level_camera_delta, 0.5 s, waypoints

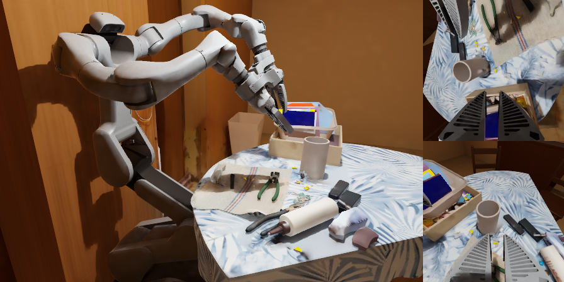R 265 301 951, 68 72 9, 23 -10 -97, 26. L 281 278 1128, 37 91 -17, -69 39 61, 26. Camera 510, 0 34 94, 100 0 0

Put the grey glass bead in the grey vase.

done
